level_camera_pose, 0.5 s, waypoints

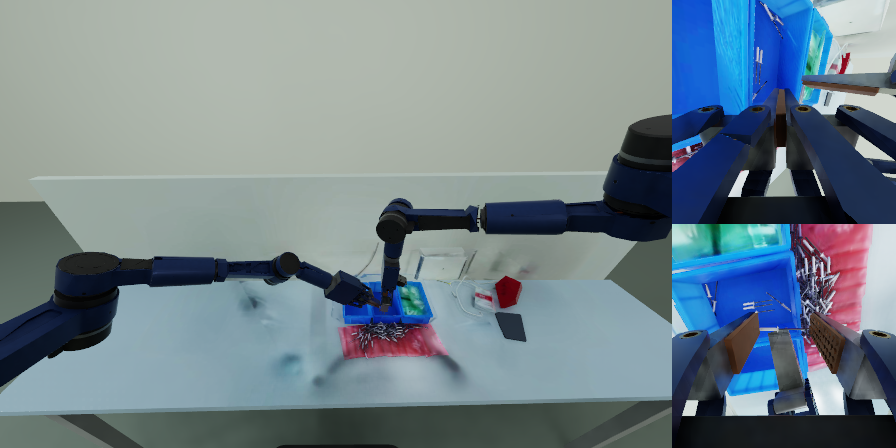R 151 597 475, 0 100 0, -17 0 -99, 46. L 126 613 481, 77 63 13, 62 -78 9, 0. Base. Camera 696, 0 54 84, 100 0 0
R538649369500600500483500401046 L532653370577563513562422509000 B500500500

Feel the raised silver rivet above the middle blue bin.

R539647371500600501498501400041 L534652370577563512562422509000
